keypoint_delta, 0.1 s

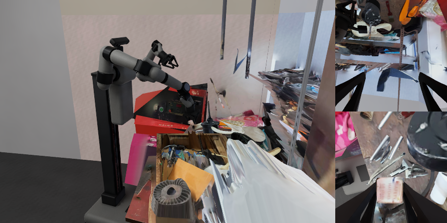R 156 608 1479, 16 95 28, 81 3 -58, 40. L 50 295 1727, 74 61 -28, 34 3 94, 89. Camera 745, 0 34 94, 100 0 0

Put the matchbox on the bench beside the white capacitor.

R505508524512501494499499493 L500500500498500496502500504
